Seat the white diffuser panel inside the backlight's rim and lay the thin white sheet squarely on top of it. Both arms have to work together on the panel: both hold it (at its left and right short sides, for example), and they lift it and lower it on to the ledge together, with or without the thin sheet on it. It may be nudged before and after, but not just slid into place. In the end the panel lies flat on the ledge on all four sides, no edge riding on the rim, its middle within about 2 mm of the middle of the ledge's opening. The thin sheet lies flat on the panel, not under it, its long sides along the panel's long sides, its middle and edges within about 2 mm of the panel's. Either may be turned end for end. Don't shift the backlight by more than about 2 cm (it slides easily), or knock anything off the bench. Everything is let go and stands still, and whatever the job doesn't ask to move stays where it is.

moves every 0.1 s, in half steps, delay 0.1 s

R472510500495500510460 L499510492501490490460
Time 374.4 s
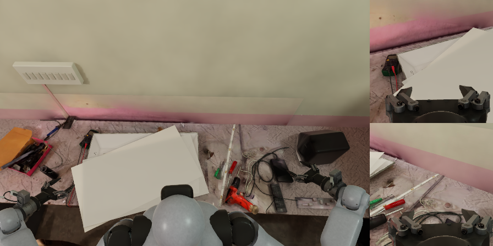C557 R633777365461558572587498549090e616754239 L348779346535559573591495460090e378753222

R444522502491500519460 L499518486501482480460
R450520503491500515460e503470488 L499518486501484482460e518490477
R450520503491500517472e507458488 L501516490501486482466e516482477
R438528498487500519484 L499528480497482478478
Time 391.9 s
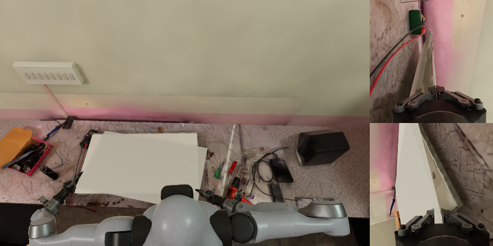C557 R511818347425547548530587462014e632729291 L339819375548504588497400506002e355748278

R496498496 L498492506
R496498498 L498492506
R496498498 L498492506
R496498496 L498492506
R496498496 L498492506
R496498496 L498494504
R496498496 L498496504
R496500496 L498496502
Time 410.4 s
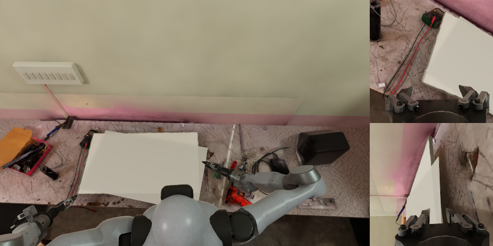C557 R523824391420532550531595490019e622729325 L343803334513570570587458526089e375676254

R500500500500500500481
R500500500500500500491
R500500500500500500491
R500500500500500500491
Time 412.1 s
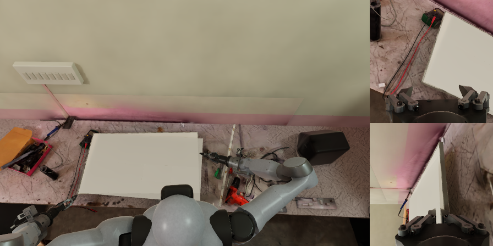C557 R519821408413531539532595495009e616729335 L343803334513570570587458526089e375676254

R498500524
R497500518500496500491
R495500518e493512508
R493498522500496500491e493512508
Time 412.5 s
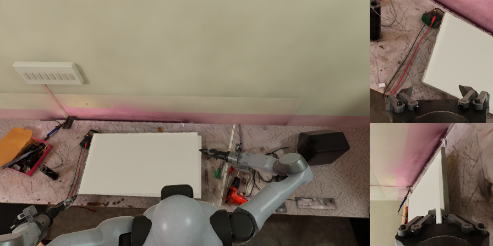C557 R517821412412532536532595496009e613730339 L343803334513570570587458526089e375676254

R497500516500496500491
R497500514
R497500512502496500491
R495498512
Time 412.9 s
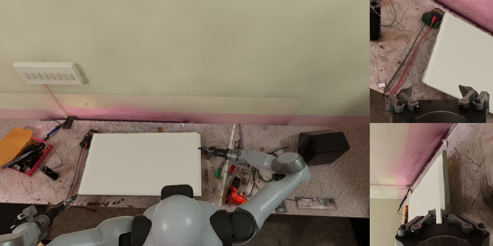C557 R517821415411531534532595497009e611731341 L343803334513570570587458526089e375676254

R497500514500496500491
R497500510
R500500506
hold
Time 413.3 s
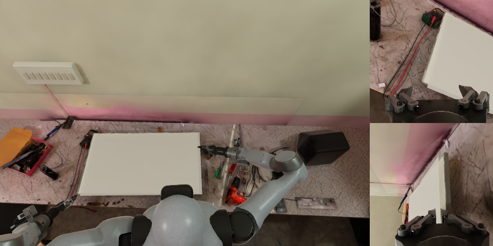C557 R516821417411531532532595497009e610732343 L343803334513570570587458526089e375676254

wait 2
R494500504
R489500507500502500491
R489500509
R489500507500504500491
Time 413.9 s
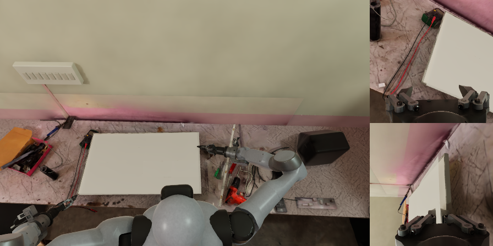C557 R515821418411531533532595497009e609732343 L343803334513570570587458526089e375676254

R492500505
R492500503
R489500507
R494500506500502500491
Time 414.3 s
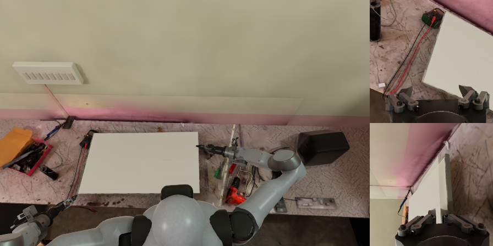C557 R513822419411531534532595496009e609732344 L343803334513570570587458526089e375676254

R498500504e504506494
hold
hold
hold
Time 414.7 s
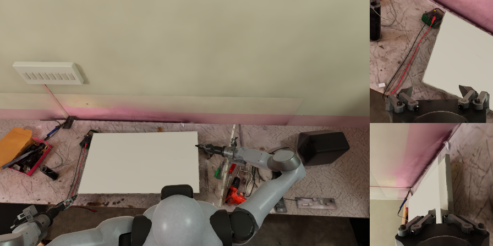C557 R512822419412531535532595496009e609733344 L343803334513570570587458526089e375676254

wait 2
R502500500500498500491
R504500500
R502500500502496500491
hold
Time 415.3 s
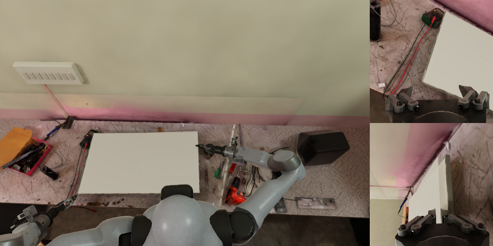C557 R513821419411531534532595497009e609733344 L343803334513570570587458526089e375676254

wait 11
R498500500
hold
hold
hold
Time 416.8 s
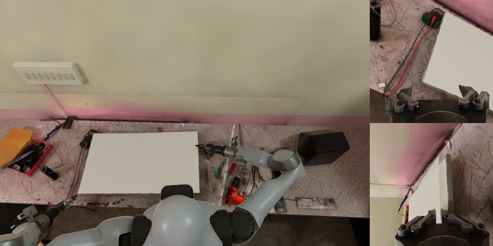C557 R513822419411531533532595497009e608733344 L343803334513570570587458526089e375676254

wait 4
R500496502500500500514
R502494502500500500509
R514492501500500500506
R526494504
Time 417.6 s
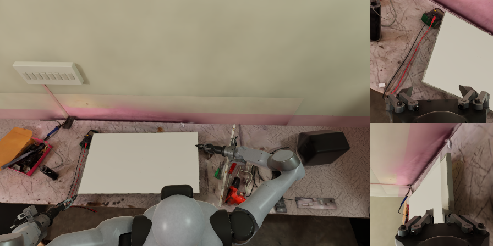C557 R513821419411531532532595497017e609733343 L343803334513570570587458526089e375676254

R542494499
R551492493
R559476480
R560460468
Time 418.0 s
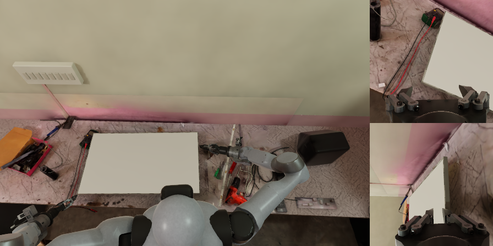C557 R522819416411532532532595497017e614730337 L343803334513570570587458526089e375676254

R561446460
R557442454
R534462474
R510486497
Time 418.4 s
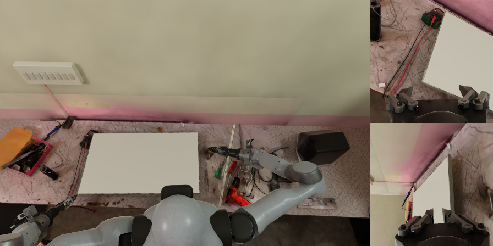C557 R533810408411531533532595497017e621726326 L343803334513570570587458526089e375676254

hold
hold
hold
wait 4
R492500471496502498482
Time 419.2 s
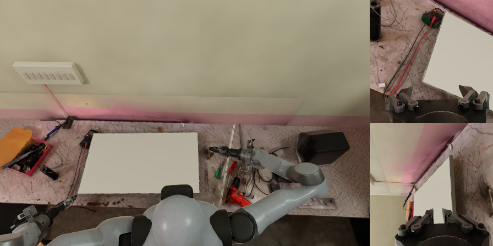C557 R533810408411531533532595497017e623725323 L343803334513570570587458526089e375676254

R482502443494504498482
R475498428494504500491
R475498426494502500500
R475498428494502500500
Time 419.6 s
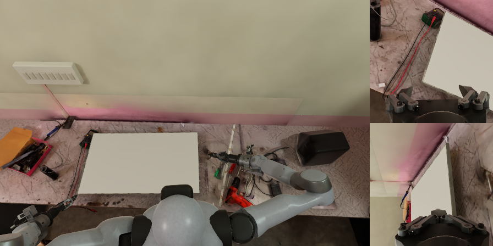C557 R529810396413535534534594493000e626725314 L343803334513570570587458526089e375676254

R476500434492504499500
R474498434494504500500
R475498430494504500500
R475498428492502499500
